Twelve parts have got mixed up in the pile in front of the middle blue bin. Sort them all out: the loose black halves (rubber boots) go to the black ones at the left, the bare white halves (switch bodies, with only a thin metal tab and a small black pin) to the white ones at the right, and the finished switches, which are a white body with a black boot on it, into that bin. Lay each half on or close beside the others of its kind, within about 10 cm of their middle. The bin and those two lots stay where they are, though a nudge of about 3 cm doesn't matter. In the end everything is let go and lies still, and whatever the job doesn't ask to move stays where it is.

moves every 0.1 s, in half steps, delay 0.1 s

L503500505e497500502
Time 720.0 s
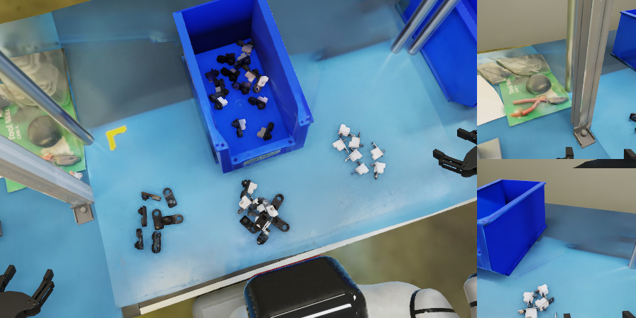C574 R606689312449558564578499563062e615670230 L408689250507558581599503489062e443671179

L514498519499506498500e490498506
L530494540497514495500e477494517
L543488558496520493500e466492524
L560484569493526493500e458488531
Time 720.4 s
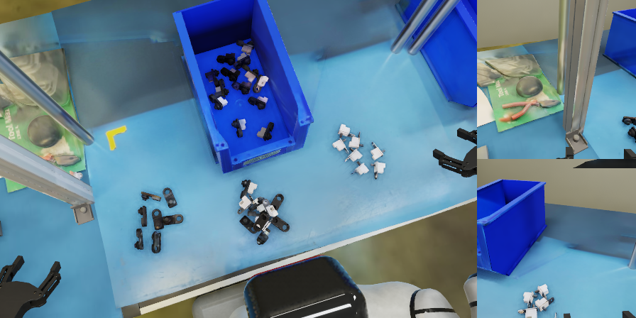C574 R606689312449558564578499563062e615670230 L412688255514559579599499483062e441671182

L574484572489530493500e452484540
L585484572486534497500e447480547
L595486565483534499500e447474555
L601488552478534499500e446468560
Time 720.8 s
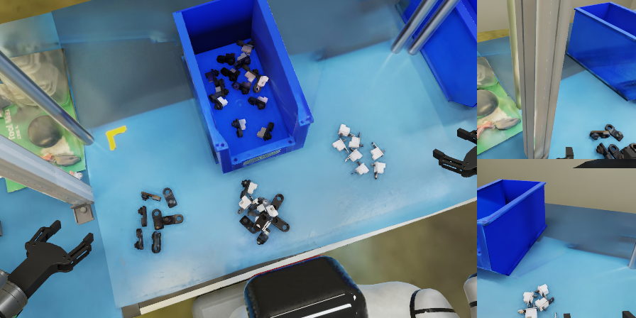C574 R606689312449558564578499563062e615670230 L429686269533565568593491463062e431667190

L602494538476534503500e446460565
L597500522473532510500e448454568
L589504506471528514500e452448570
L575510491471524518500e458442572
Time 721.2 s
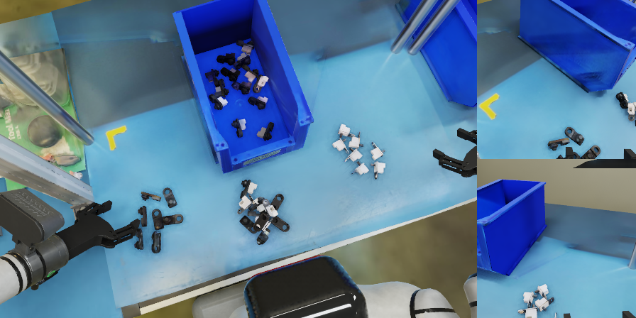C574 R606689312449558564578499563062e615670230 L450687275545577544583483446062e421659203

L555516479470520524500e465438569
L537518469470516528500e470434569
L519518467474512530500e477432562
L501518464478508533500e484432553
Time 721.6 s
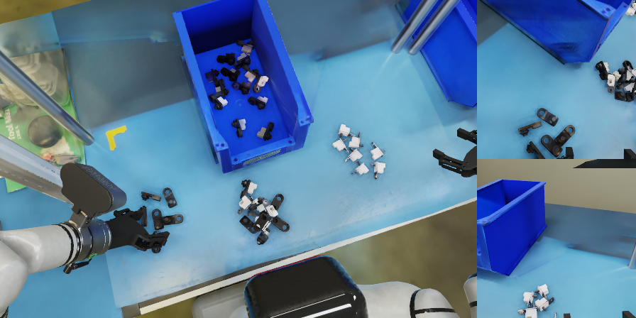C574 R606689312449558564578499563062e615670230 L462691269535591519579482441062e415647216

L487514464481502533500e488434548
L477510467484500531500e492438540
L472508470488498529500e495444534
L471504476490496525500e498450527
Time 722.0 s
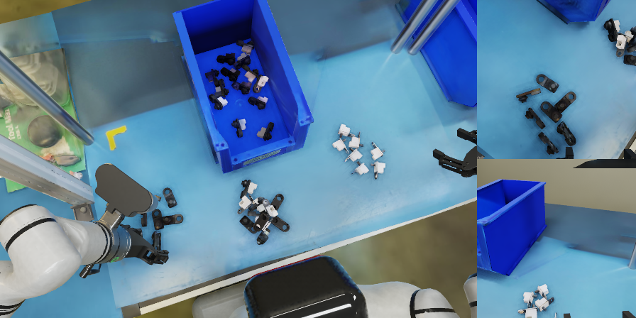C574 R606689312449558564578499563062e615670230 L458695260512599504582492443062e412634226

L472500482494496520500e501460521
L476498489496498517500e501470513
L486500492497500511500e501482509
L494498499e499492503
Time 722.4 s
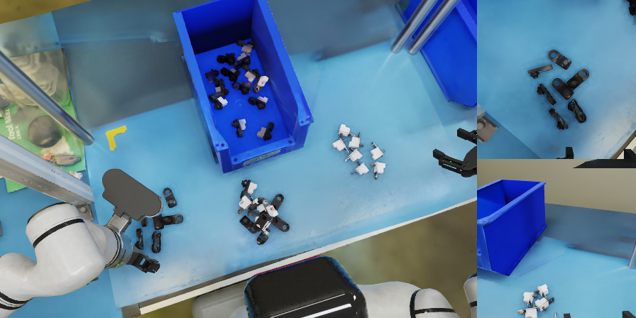C574 R606689312449558564578499563062e615670230 L454696257501600500583499445062e412628230

hold
hold
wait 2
L511502510501502497500e504504507
L540504534502510492500e520512535
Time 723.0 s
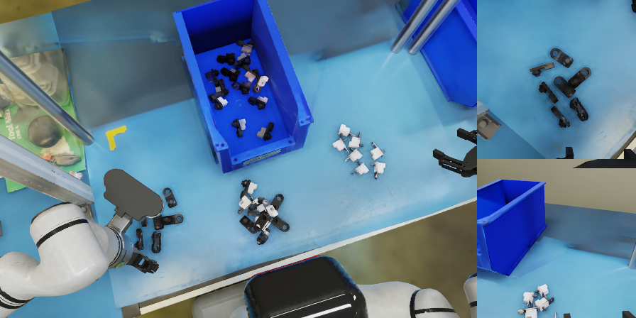C574 R606689312449558564578499563062e615670230 L454695258500600500583500445062e413627232

L582508562503524489500e542518570
L618512579503536489500e571520602
L644516579502544492500e597518614
L652520565502548496500e618514608
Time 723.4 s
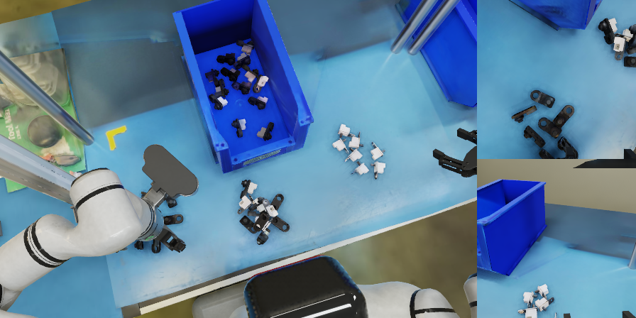C574 R606689312449558564578499563062e615670230 L470697270506600500572496431062e423629245

L645526546501550502500e627508593
L626528527501546509500e623504571
L596526513502538511500e606500549
L560518505502524506500e568500526
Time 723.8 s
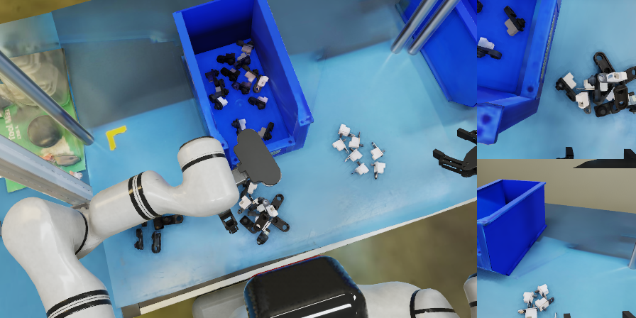C574 R606689312449558564578499563062e615670230 L496702279502600499547499412062e445631262

L524508501501510502500e527502509
L506502501
hold
hold
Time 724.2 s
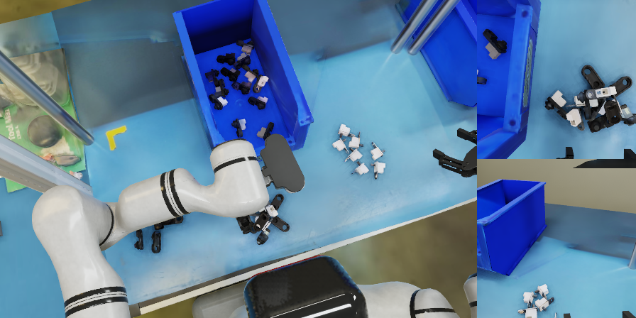C574 R606689312449558564578499563062e615670230 L501704279501600500540500408062e452631265

hold
L512506497499492498470
L522512493498484497470
L523512495500486496481
L523512495500488496500
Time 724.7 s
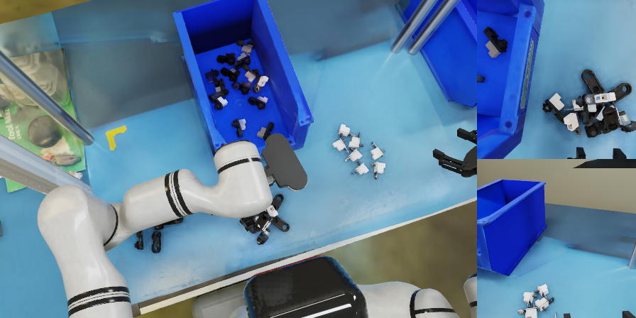C574 R606689312449558564578499563062e615670230 L504705279502600500546499411035e453632265

L525514494500484496500
L522512493500486496500
L520514494500488496500
L523516495498484494500
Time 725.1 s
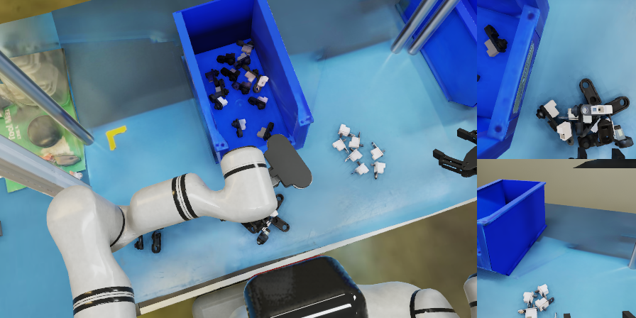C574 R606689312449558564578499563062e615670230 L508708278505600500555497417033e455634265

L520516494498486494500
L518516495500486496500
L520520494500484496500
L518518495498488497500
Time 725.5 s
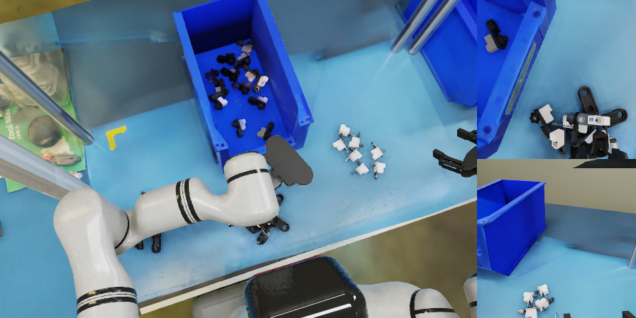C574 R606689312449558564578499563062e615670230 L512711277509600500564495423033e456638264

L514520496497486495500
L513524499498482494500
L510524496500486496500
L508524497501494497500
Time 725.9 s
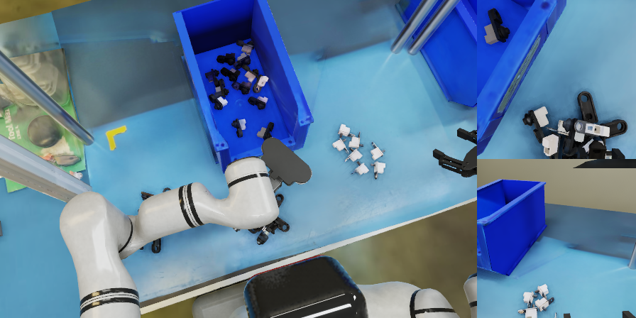C574 R606689312449558564578499563062e615670230 L515715277512599501572492431033e456641263

L506526498
L504524500
L502514499500500500491
L502508499500500500491
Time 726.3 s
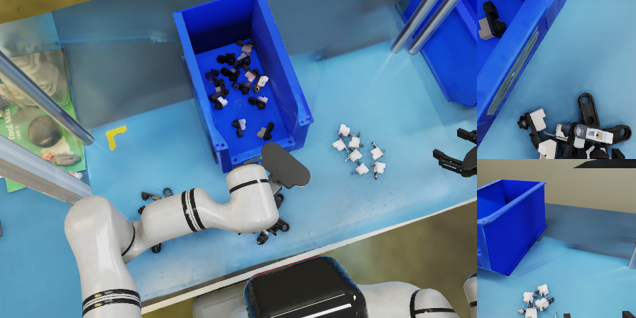C574 R606689312449558564578499563062e615670230 L516719277513599501573491432032e456644262

L502504499500500500469
L502504499499500498474
L500502500500500500481
L501500502500500500481
